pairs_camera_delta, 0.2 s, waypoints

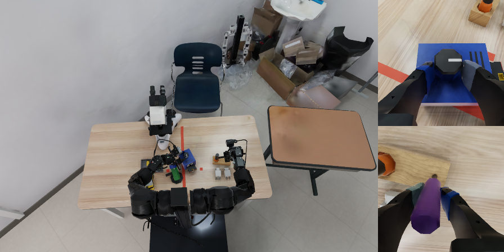R 253 201 1380, -2 30 95, 99 -14 7, 19. L -22 184 1383, 80 -11 59, 44 77 -46, 30. Camera 1380, -2 -50 -86

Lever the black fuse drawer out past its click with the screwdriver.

R: position x=+0 y=+2 z=+5 rotation rx=+0.1 ry=+0.1 rz=+0.1 grip=-19 | L: rotation rx=+0.0 ry=+0.1 rz=+0.0 grip=-30
